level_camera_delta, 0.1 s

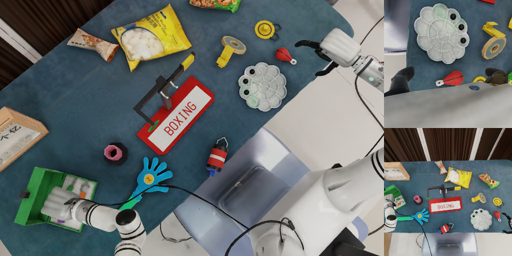R 365 901 387, -54 84 -3, -66 -40 64, 105, tips -2 71 141, -9 166 143, -18 69 92, -34 75 80, -51 77 69. L -360 1000 -39, 3 100 5, -94 1 35, 32, tips -1 96 120, 17 125 146, 20 69 88, 37 74 78, 53 77 69. Camera 1052, 1 98 19, 100 -1 0

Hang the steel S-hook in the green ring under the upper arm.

L508523510500503500497t500500500i500500500
